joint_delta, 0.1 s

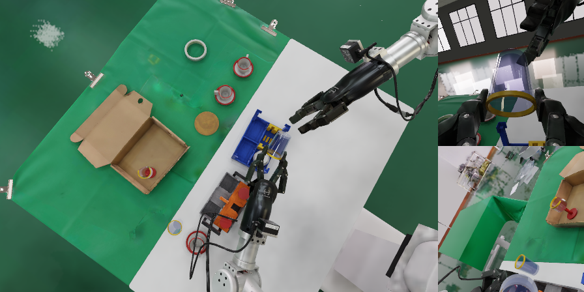R joints 2 68 -107 82 153 -63 30, 302 -162 296, 34 87 -35, 36 -46 -81, 63. L joints -22 -22 120 -49 -141 74 61, 311 -72 250, 29 -96 5, -93 -30 -22, 51. Camera 402 84 886, 8 -13 -99, -83 -55 0

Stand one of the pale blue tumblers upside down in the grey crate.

R545467468513462528523499 L500500500500500500500486
